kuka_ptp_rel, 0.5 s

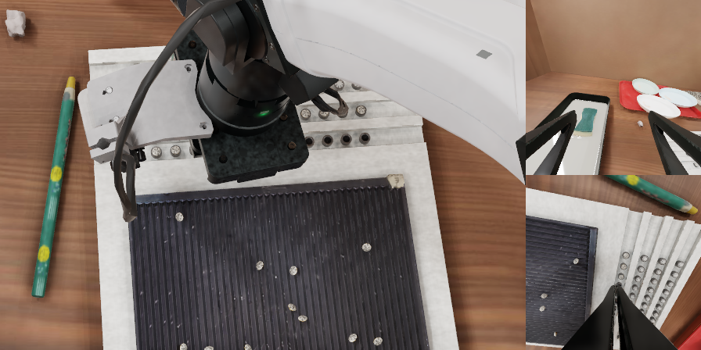R joints 40 111 73 -49 -5 -66, 266 -11 35, -2 11 -99, 96 27 1, 5. L joints 5 2 1 -5 3 -5, 243 265 178, 100 5 -9, 6 -99 11, 95. Camera 4 8 730, 33 -7 -94, 1 -100 7

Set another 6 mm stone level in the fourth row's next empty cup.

R: PTP_REL {A1 0.30, A2 0.04, A3 -0.02, A4 -0.02, A5 0.54, A6 0.08}
R: GRIP(1.0)
